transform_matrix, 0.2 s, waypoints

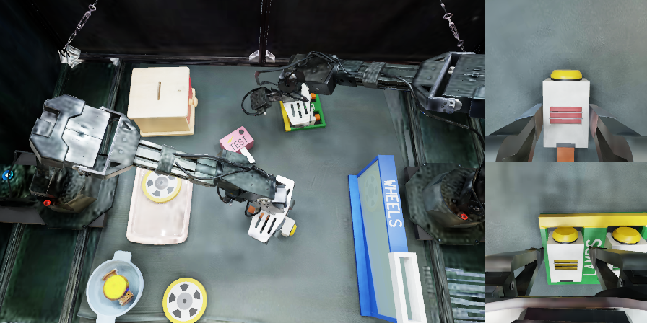R 231 -104 30, 3 -17 -99, 99 15 1, 52. L -65 -53 26, -8 -20 -98, -91 42 -1, 40. Camera -201 28 784, 36 2 -93, 4 -100 -1
right matrix: -0.144 0.989 0.030 0.231 0.975 0.147 -0.166 -0.104 -0.169 0.005 -0.986 0.030; gripper: 0.052
left matrix: -0.412 -0.908 -0.081 -0.065 -0.886 0.420 -0.196 -0.053 0.212 -0.009 -0.977 0.026; gripper: 0.040

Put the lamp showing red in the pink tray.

right matrix: -0.143 0.989 0.031 0.231 0.975 0.146 -0.170 -0.104 -0.172 0.006 -0.985 0.050; gripper: 0.053
left matrix: -0.405 -0.911 -0.080 -0.065 -0.889 0.412 -0.198 -0.053 0.213 -0.009 -0.977 0.046; gripper: 0.000
